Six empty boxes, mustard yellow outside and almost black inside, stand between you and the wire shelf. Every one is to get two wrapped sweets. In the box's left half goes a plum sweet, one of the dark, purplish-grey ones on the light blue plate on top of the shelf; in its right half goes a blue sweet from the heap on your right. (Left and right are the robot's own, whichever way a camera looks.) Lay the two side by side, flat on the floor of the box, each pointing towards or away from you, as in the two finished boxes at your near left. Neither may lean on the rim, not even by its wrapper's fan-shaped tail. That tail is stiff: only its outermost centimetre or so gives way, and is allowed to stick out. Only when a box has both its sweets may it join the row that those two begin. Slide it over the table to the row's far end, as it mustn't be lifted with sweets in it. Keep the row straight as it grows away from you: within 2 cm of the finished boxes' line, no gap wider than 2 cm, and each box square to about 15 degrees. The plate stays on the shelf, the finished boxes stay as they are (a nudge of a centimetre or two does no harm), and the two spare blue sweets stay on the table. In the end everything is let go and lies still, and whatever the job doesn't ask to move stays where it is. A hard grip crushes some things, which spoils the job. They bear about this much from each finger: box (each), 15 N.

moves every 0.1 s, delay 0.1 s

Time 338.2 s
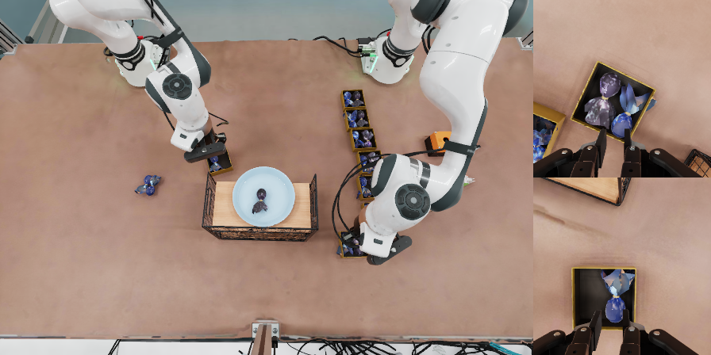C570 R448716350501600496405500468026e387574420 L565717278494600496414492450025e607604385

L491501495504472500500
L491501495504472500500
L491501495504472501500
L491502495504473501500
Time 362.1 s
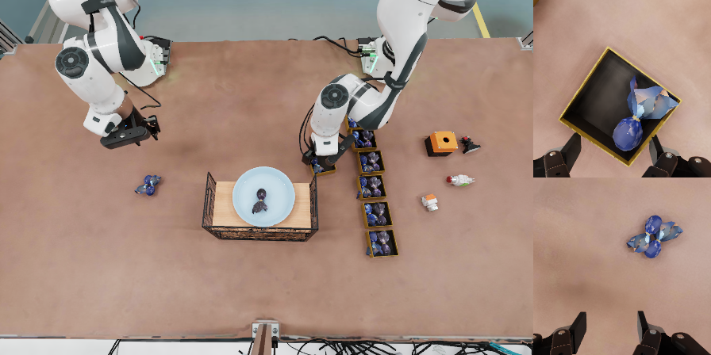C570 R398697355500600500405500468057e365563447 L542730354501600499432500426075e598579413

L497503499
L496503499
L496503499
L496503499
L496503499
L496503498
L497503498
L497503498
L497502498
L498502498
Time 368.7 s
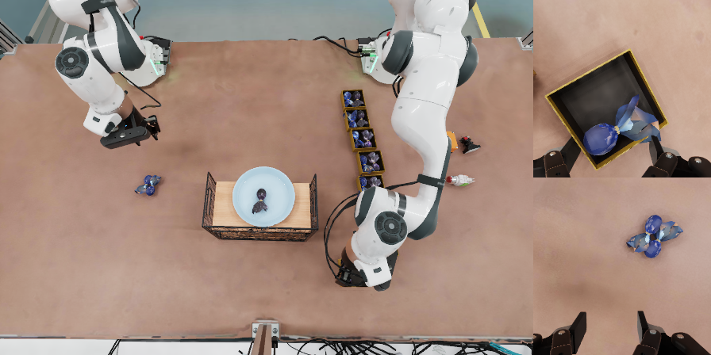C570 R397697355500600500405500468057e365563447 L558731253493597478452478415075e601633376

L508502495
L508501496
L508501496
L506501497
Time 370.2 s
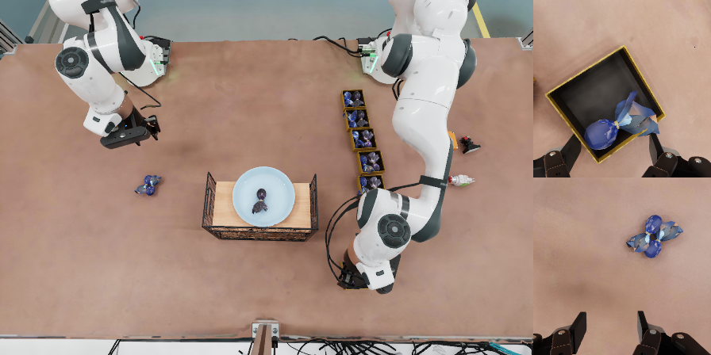C570 R397697355500600500405500468057e365563447 L559728252493598479451479415075e601634376

L482424522501513497500
L480423529501516497492
L480425534501518497492
L481428536501518496488
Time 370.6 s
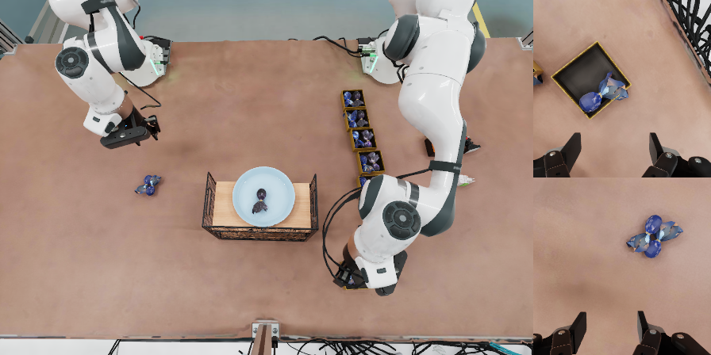C570 R397697355500600500405500468057e365563447 L552706253492597478441478423072e600623379

L483430536500518495495
L483432536500519495492
L483433535500519494500
L480435536499520493492
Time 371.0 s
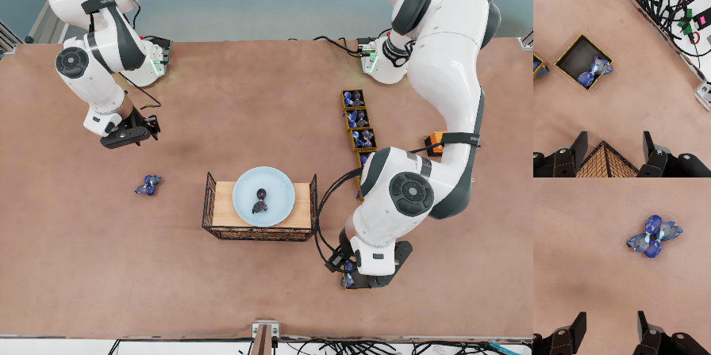C570 R397697355500600500405500468057e365563447 L544684260489597480427478435061e599610384

L478437536499520493495
L473443538499520493491
L469448539499520493495
L470463535499517493493
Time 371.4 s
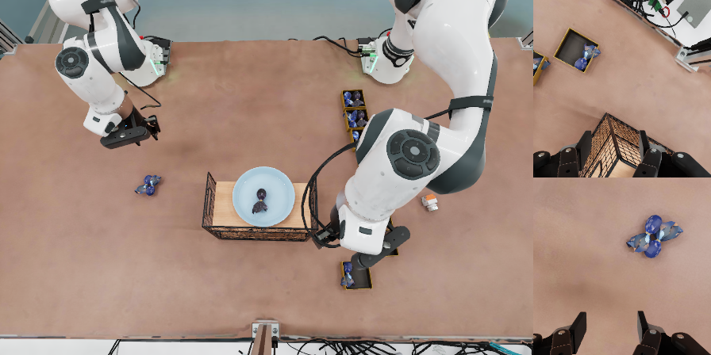C570 R397697355500600500405500468057e365563447 L535665271487598483415480452053e597603389

L473476530499515493500
L475490527499512494500
L476499525499511494500
L475507526499511494494
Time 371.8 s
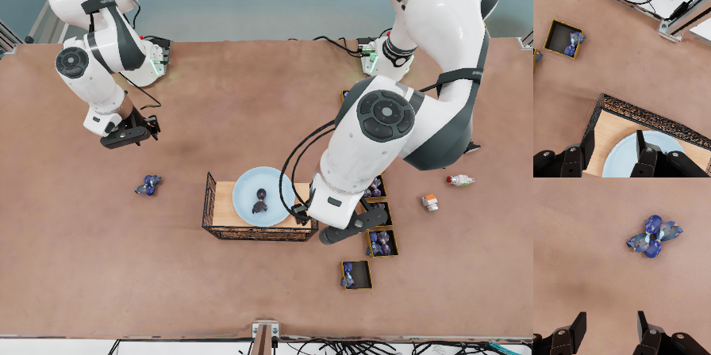C570 R397697355500600500405500468057e365563447 L524657280488598485407483466049e594600392

L474511528499512494494
L472516529499512494494
L473521530499512494495
L473523529499512495500
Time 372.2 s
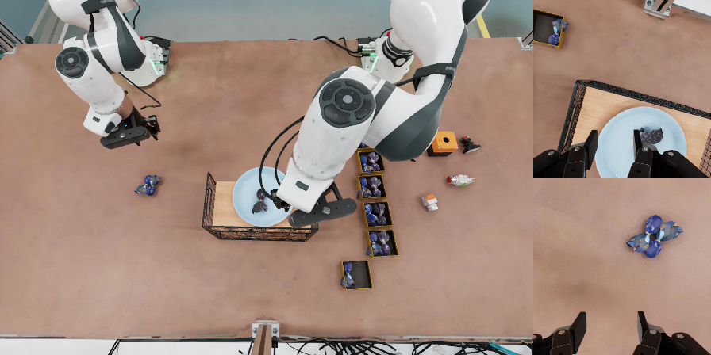C570 R397697355500600500405500468057e365563447 L514660289489599488404486477042e591600394

L473525527498513496500
L481519518497510497500
L482520516496509497500
L484519515496508497500
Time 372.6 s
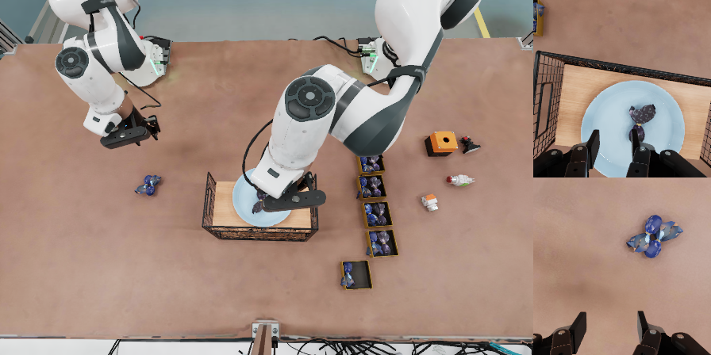C570 R397697355500600500405500468057e365563447 L505666297489599491401488488038e588600396

L484519515496508497500
L484518514496508497500
L487515511496507497500
L490513508496506498495
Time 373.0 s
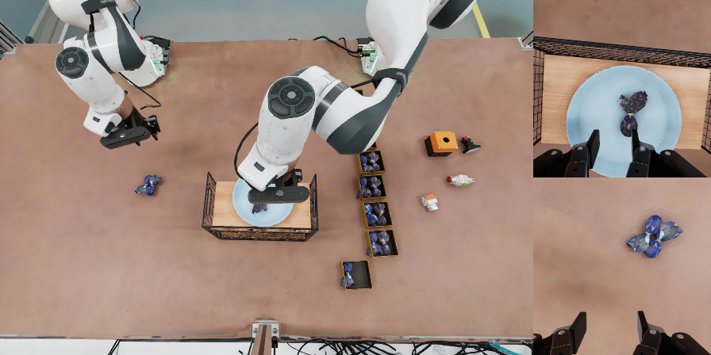C570 R398697355500600500405500468057e365563447 L500671302490599492401489495038e586600397

L492511506496505498495
L494509504496504498495
L495508504496504498500
L495508503496503498500
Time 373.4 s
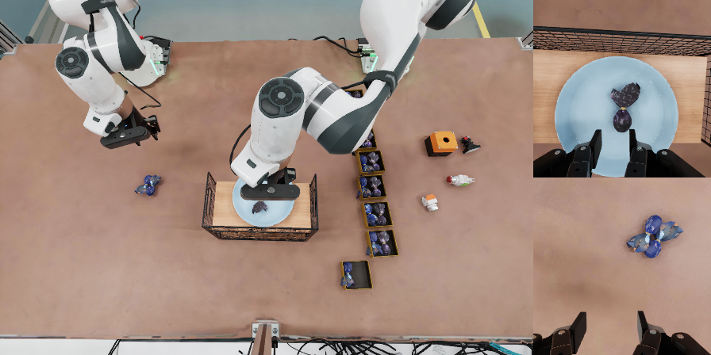C570 R398697355500600500405500468057e365563447 L497674304490599493401490500033e585601397

L494508504495503498500
L495508503495503498500
L496506503496503499500
L498505501496502499500
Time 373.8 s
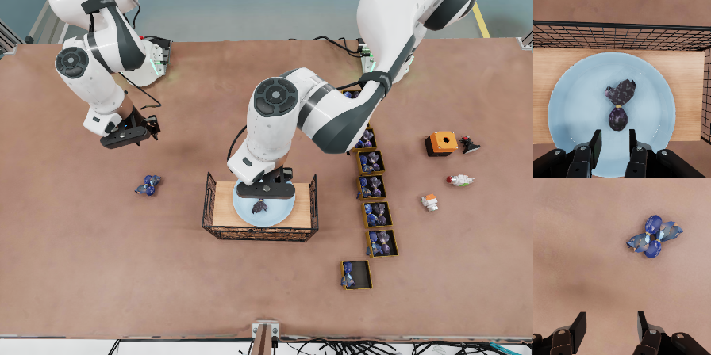C570 R398697355500600500405500468057e365563447 L495675306490599492401490502033e584601397

L500503500496502499500
L501503499496501499500
L501502499496501499500
L501502500496501498500
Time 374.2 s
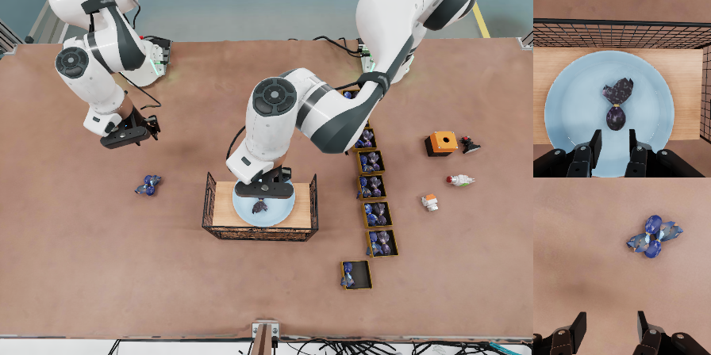C570 R398697355500600500405500468057e365563447 L494676306490599492401490503033e584601398

L502502501497501499500
L502500502
L504498502
L505497502
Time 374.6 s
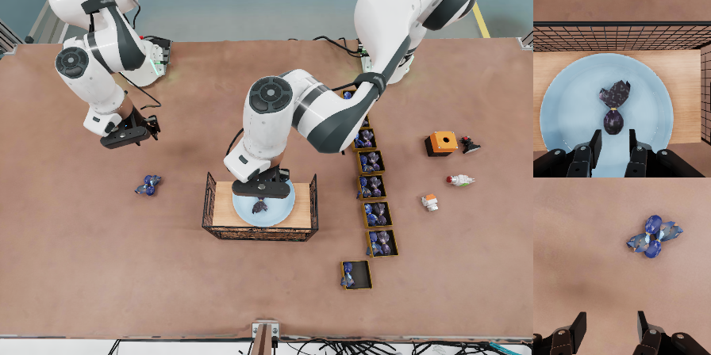C570 R398697355500600500405500468057e365563447 L494677305490599489401491505033e584601398

L505496502
L503497501
hold
hold
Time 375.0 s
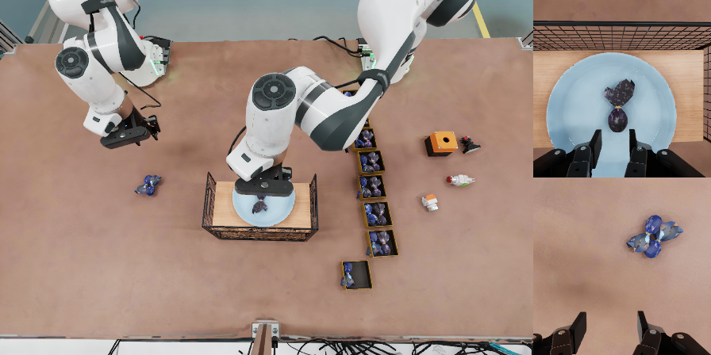C570 R398697355500600500405500468057e365563447 L495676306491599489400491504033e585599398

L498502500
L498502499
L498501499
L498501499
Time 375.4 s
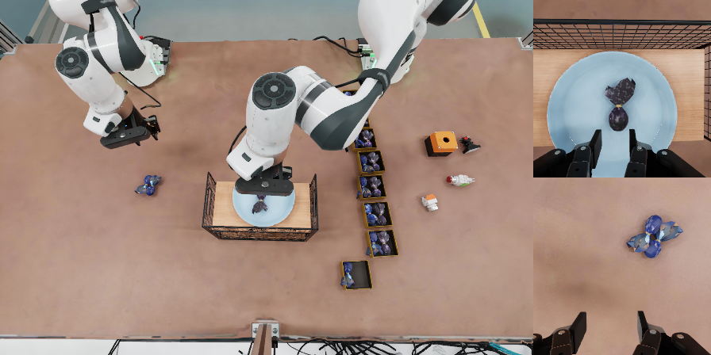C570 R397697355500600500405500468057e365563447 L495676306491599489400491504033e585599398

L498501499
L497506492
L496511485500502500500
L495517477500503499504
L494522470500504500500
L493525472500504500505
L494527477501503499500
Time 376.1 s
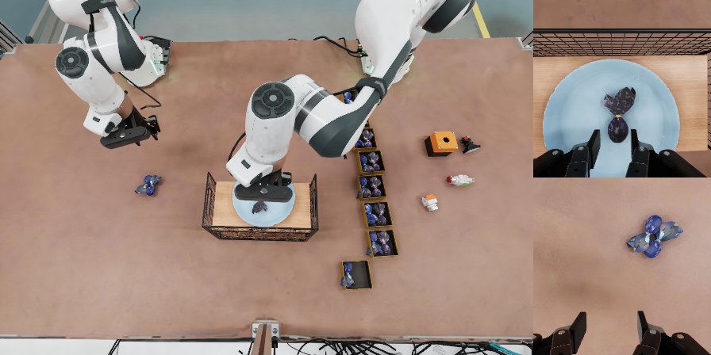C570 R397697355500600500405500468057e365563447 L495680302491599488401491505037e584603396

L495525484501503499500
L496522489
L496519492500503499500
L496517494
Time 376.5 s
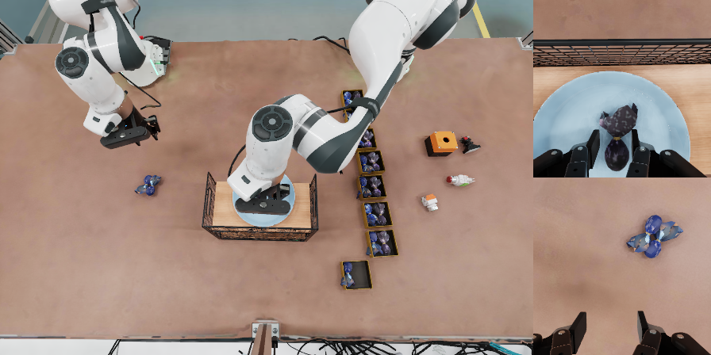C570 R397697355500600500405500468057e365563447 L494688298490599490401491505038e582610393

L495511494
L495507494499503499500
L495503494499503499500
L495501494499503500500
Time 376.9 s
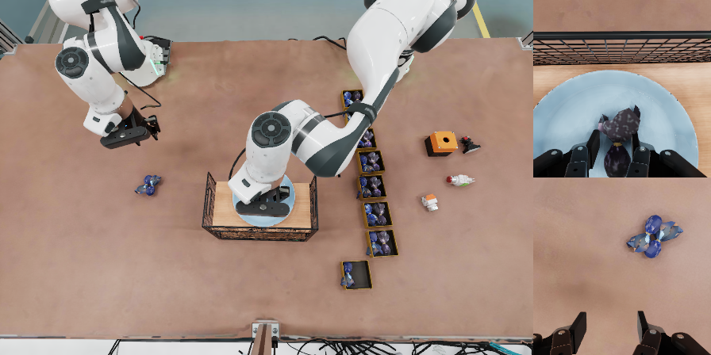C570 R397697355500600500405500468057e365563447 L494691298491599490401491505038e582612392

L496501494
L496502495
L496501495
L497500496
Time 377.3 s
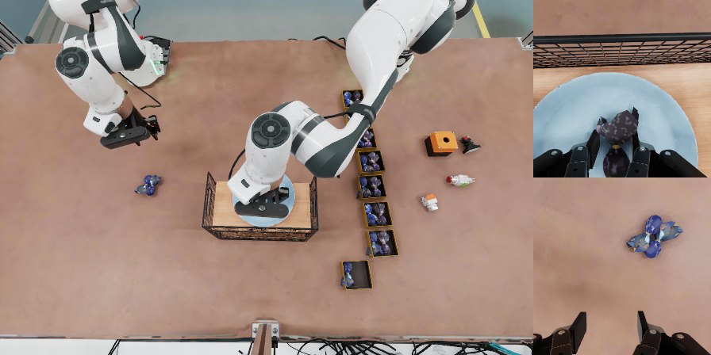C570 R397697355500600500405500468057e365563447 L494691298491599490401491507038e581613392

L498500497500500499462
L500500499500500500462
L500500499500500500462
L500501501500500500478
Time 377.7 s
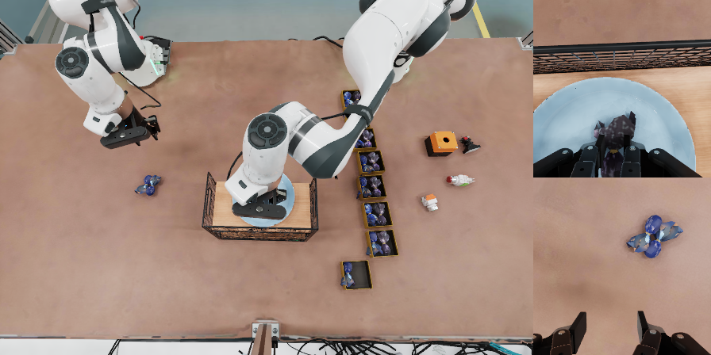C570 R397697355500600500405500468057e365563447 L493691297491599489401492508021e580615392

L501500501500499500481
L501500501500499500481
L501500501500499500481
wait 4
L501494502
L502489503
L503477504
L504465505
L505454507
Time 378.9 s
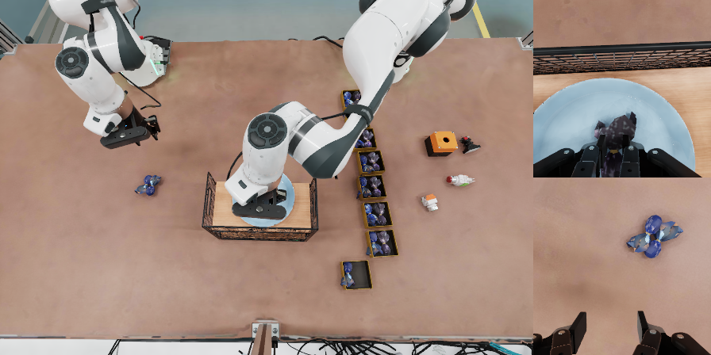C570 R397697355500600500405500468057e365563447 L493690296491599488401492508020e580614392

L506448509
L505452509
L504460509
L502473508
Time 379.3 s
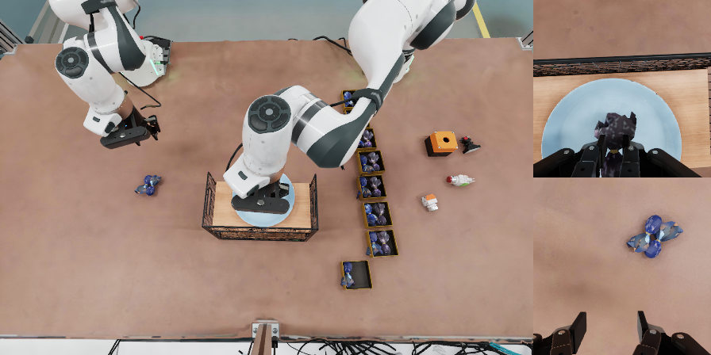C570 R397697355500600500405500468057e365563447 L494679297492599487401493508020e581611394

L500484507
L499490506
L499492506
L499491506
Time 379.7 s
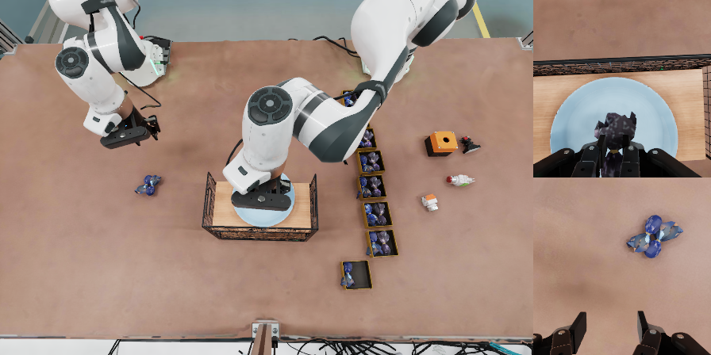C570 R397697355500600500405500468057e365563447 L495675297492599487401493508020e581609394

L499491506
L499491505
L499492504
L500495503
L500498502
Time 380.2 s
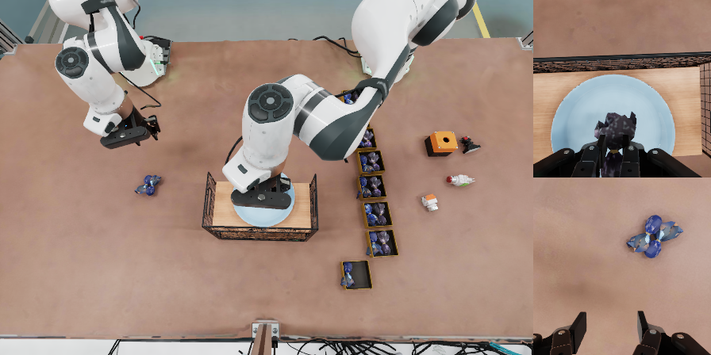C570 R397697355500600500405500468057e365563447 L495674298492599488401492507020e581609395

hold
hold
L500502501
hold
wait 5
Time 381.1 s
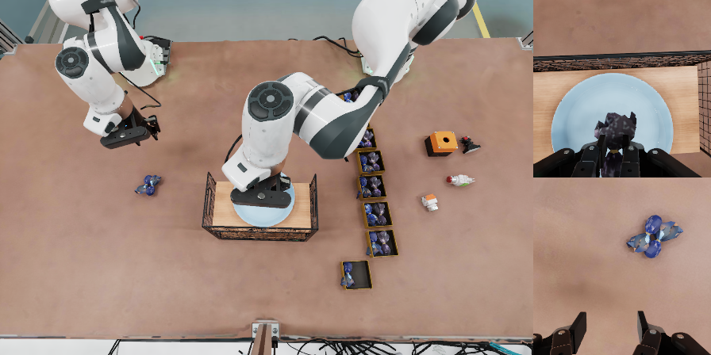C570 R397697355500600500405500468057e365563447 L494673299491599489401492507020e581608395

hold
hold
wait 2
L510493497
L519487495
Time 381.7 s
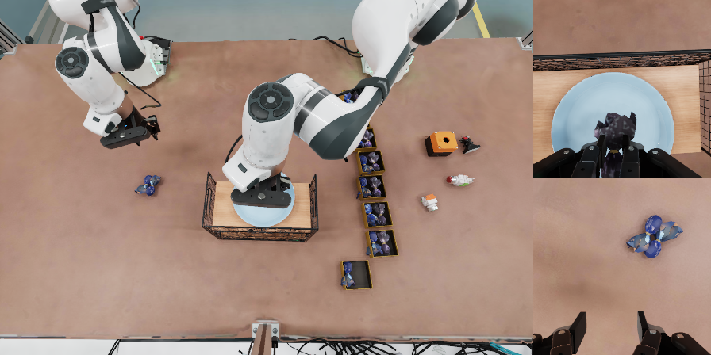C570 R397697355500600500405500468057e365563447 L495673299492599489401492507020e582608395

L537477491499499500490
L551467489498500499490
L554466489497500499490
L553469491
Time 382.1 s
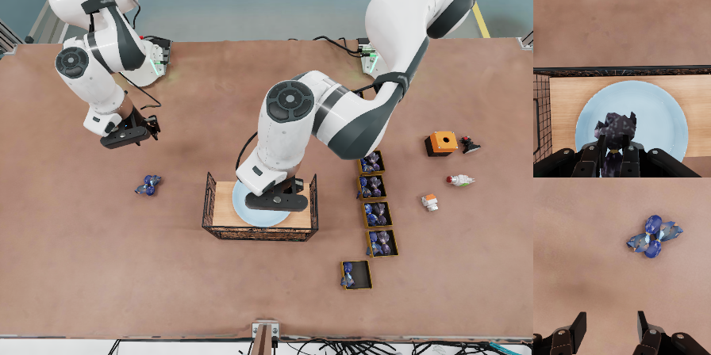C570 R397697355500600500405500468057e365563447 L504668295492599488400493505020e586603395

L548475492
L533485496498502499490
L531489492
L531491488498501499490
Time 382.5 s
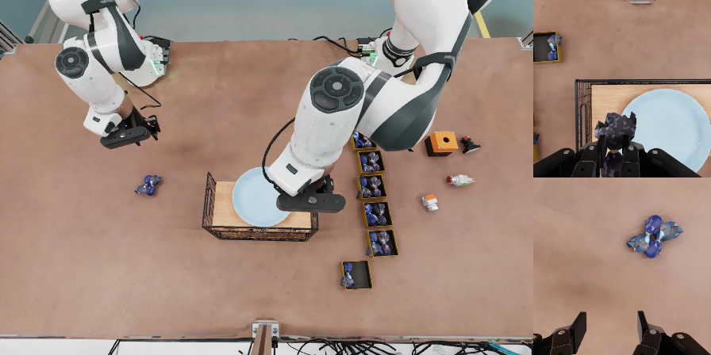C570 R397697355500600500405500468057e365563447 L519660292494599487400494503020e594594397

L535490484
L537492479497501500490
L537493478497501500490
L537499476497501500490
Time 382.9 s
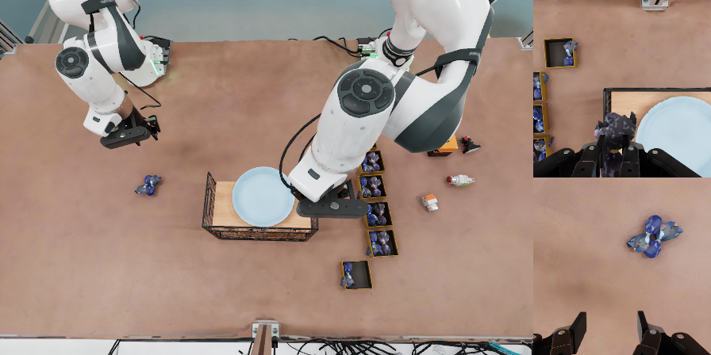C570 R397697355500600500405500468057e365563447 L528658288495599486400495502020e598592397

L537504474497501499490
L535513472497501499490
L532520471496501499490
L529525470496501500490
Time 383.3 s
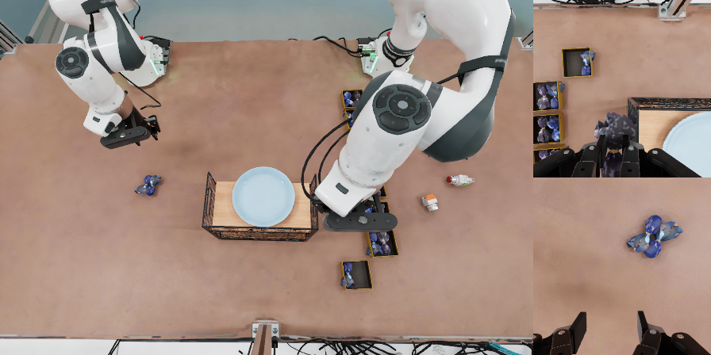C570 R397697355500600500405500468057e365563447 L540660281496599484400496501020e602591396

L519521476497501500490
L517524476497501500490
L516528474497501499490
L519533470496501499490
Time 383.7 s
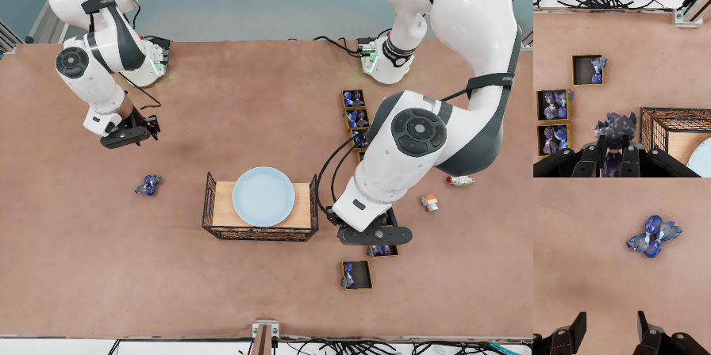C570 R397697355500600500405500468057e365563447 L547666276497598483400496500020e604592394

L515527474497502499490
L515530473496502499490
L515531472496502499490
L517535470496502498490
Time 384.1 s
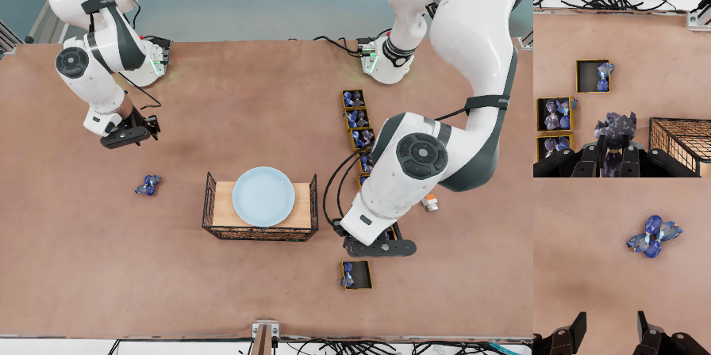C570 R397697355500600500405500468057e365563447 L552675270497598482400496498020e605595391

L514529474496502498490
L514531473496502498490
L514532471496502498490
L516536469495502497490
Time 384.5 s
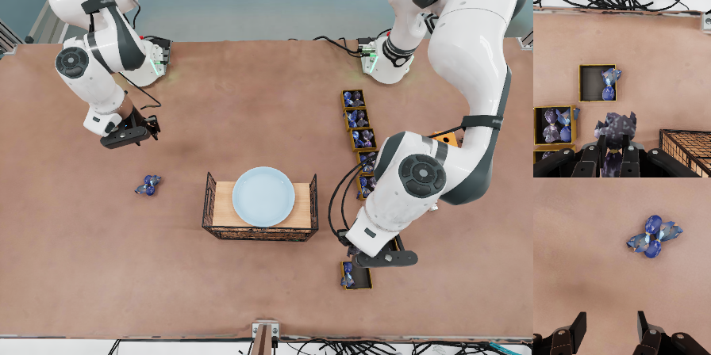C570 R397697355500600500405500468057e365563447 L557685266497598481400496497020e606600388

L513528471495502497490
L513530469495502497490
L514532468495502497490
L515535465495502496490
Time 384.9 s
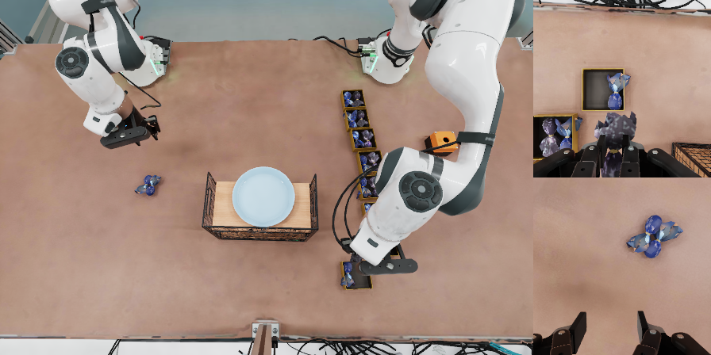C570 R397697355500600500405500468057e365563447 L561695262497598480400496496020e606604385

L513529468495502496490
L512529467494503496490
L512527467494503496490
L512526468494503496490
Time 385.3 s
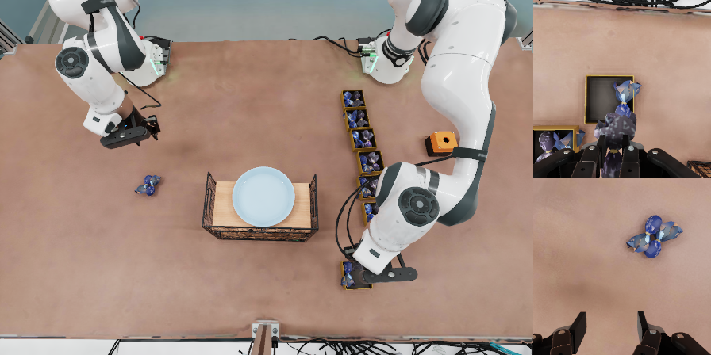C570 R397697355500600500405500468057e365563447 L565705258498598479400496495020e606611381

L512523470495503496490
L510519472495503496490
L508516474495503496490
L506512475495503496490
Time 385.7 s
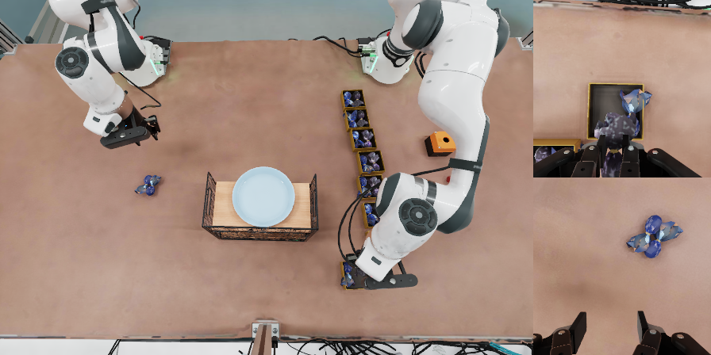C570 R397697355500600500405500468057e365563447 L568712254498598479400496494020e607617378

L505510477495504496490
L505509478495504495490
L506508480495504495490
L506508480495503495490
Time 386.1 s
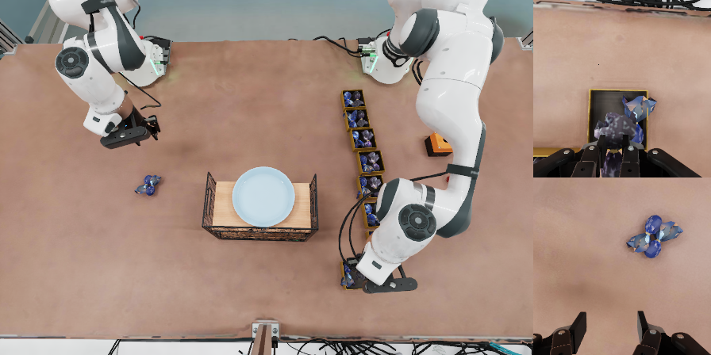C570 R397697355500600500405500468057e365563447 L569715252498597478400496494020e607621377

L506508481495503495490
L505506482495504496490
L503504483495504496490
L503502484495504496490
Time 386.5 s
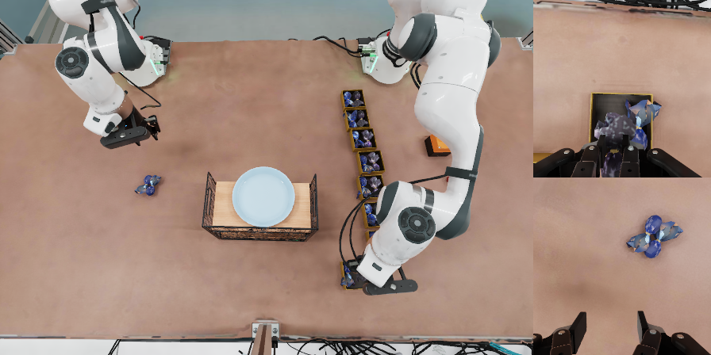C570 R397697355500600500405500468057e365563447 L570717251498597477400497493020e607623376

L502500485496504496490
L502500486496504496490
L502500486496504496490
L501500487496503496490
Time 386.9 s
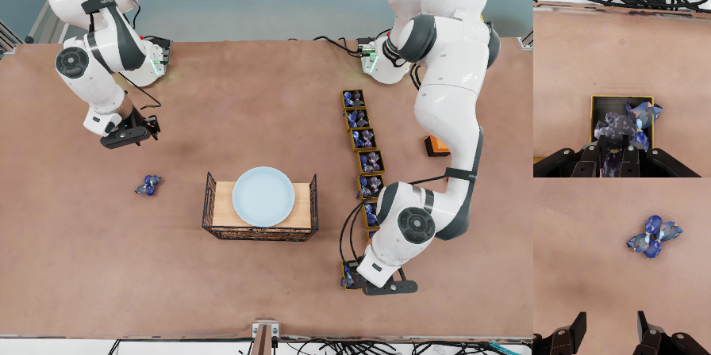C570 R397697355500600500405500468057e365563447 L571718250499597476400497495020e607624376

L500498489497502497490
L498496492497501498490
L498495495
L499496498
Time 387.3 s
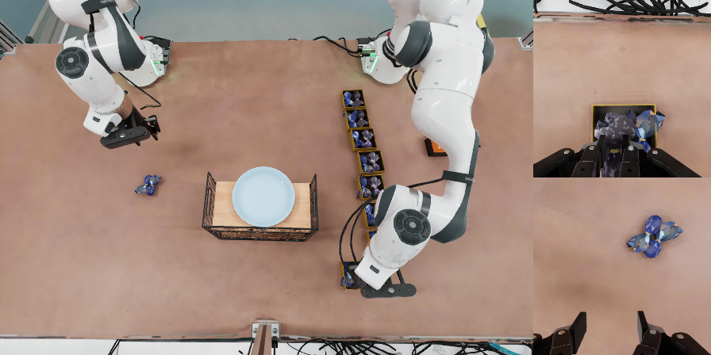C570 R397697355500600500405500468057e365563447 L571718247501597474400500497020e606627376

L500497500
L502499501
L502500502
L501501502
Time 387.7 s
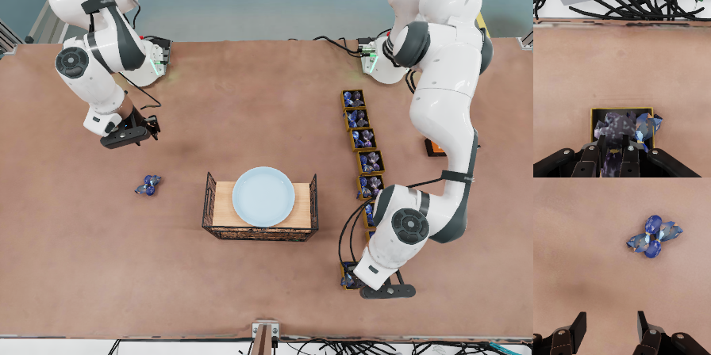C570 R397697355500600500405500468057e365563447 L571717246501596473400500497020e605627376

L501501503
L500501503
L500501503
L500500503
L500501503
L500500503
L500500502
hold
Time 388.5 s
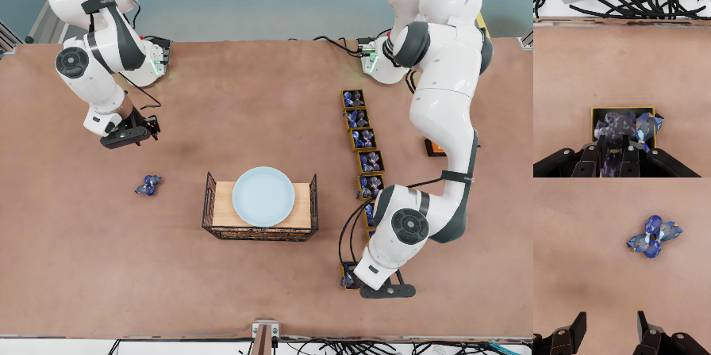C570 R397697355500600500405500468057e365563447 L571718246501596473400501497020e605627376

L500498501
L500498501
L500504500501499501490
L500510499502498501490
L500514499503498501490
L499519498503498501490
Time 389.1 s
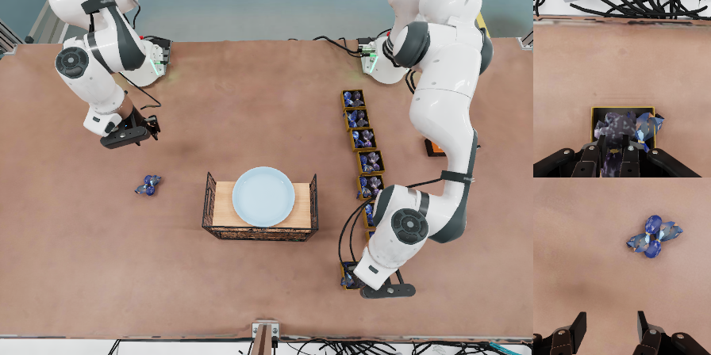C570 R397697355500600500405500468057e365563447 L571719247501596473400500496020e605628376

L499521497
L498521495
L500520495
L502518494
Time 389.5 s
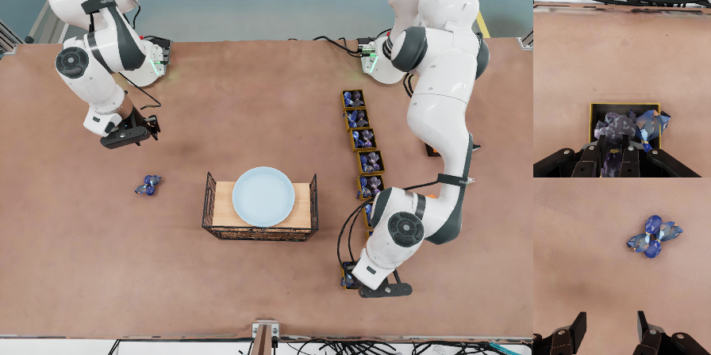C570 R397697355500600500405500468057e365563447 L571724248502597475400501495020e605630375

L503516493
L504515493
L503511492
L501508492
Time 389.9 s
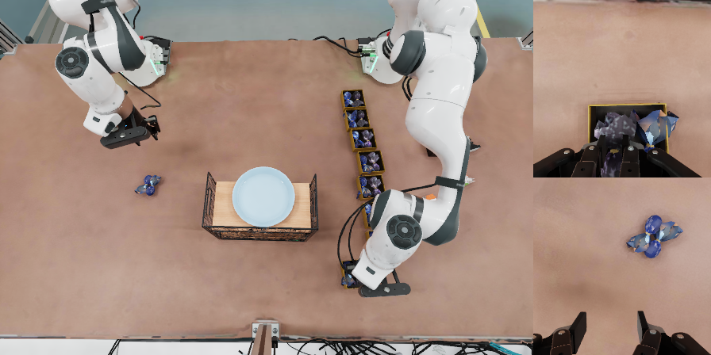C570 R397697355500600500405500468057e365563447 L573728248502597477400501494020e606633375

L499505492
L498504492
L497503492
L497503492
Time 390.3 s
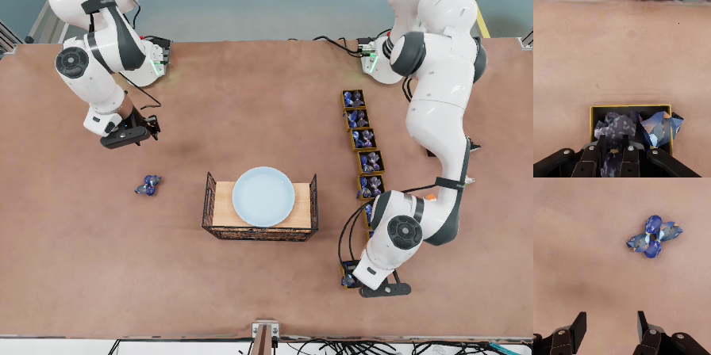C570 R397697355500600500405500468057e365563447 L573729248502597477400501494020e606633374

L497502492
L497499492
L497495493499501501514
L497495496499501501508
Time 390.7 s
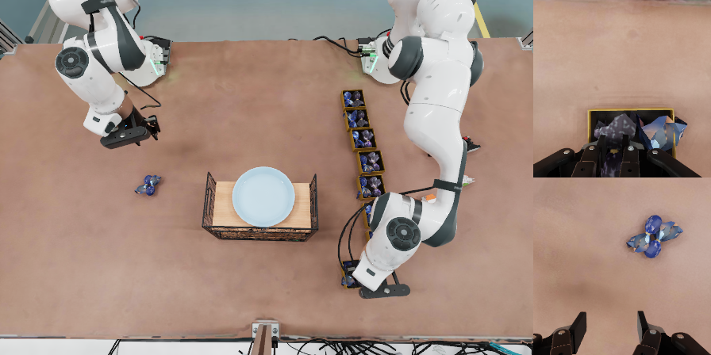C570 R397697355500600500405500468057e365563447 L573731247502597476400501494020e606636374

L497495499500501501508
L497495501
L498496502
L498498503
